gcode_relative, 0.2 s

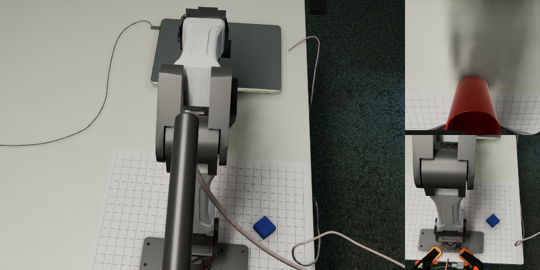R 228 4 90, -2 0 -100, 2 -100 0, 74. Camera -320 -43 926, 55 5 -84, 9 -100 0

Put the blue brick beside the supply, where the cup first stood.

G91 G1 X-16.0 Y-17.1 Z5.0 A0.0 B-0.4 C-5.9 S74.0
